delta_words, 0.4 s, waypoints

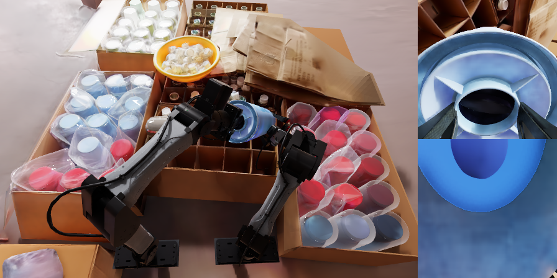R 242 728 577, -67 -3 74, 50 -75 43, 91. L 87 550 441, 53 67 51, 38 -73 57, 56. Camera 1127, 1 83 56, 100 -1 0

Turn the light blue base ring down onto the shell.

R away 1 tipaway 0 close 41 L left 6 up 10 near 7 tipright 1 close 41
